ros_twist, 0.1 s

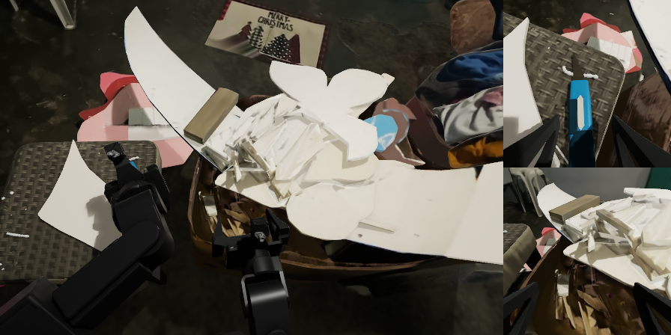R 439 -221 64, 93 2 -36, 2 -100 -1, 99. L 555 -8 36, 67 17 -72, 34 -94 10, 55. Camera 290 -120 633, 41 -21 -89, -15 -98 16

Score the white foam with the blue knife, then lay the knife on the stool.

right_twist: {linear: {x: 0.000, y: 0.000, z: 0.000}, angular: {x: 0.00, y: 0.00, z: 0.00}}
right_gripper: {position: 0.099}
left_twist: {linear: {x: 0.005, y: -0.005, z: -0.031}, angular: {x: 0.00, y: 0.00, z: 0.00}}
left_gripper: {position: 0.056}
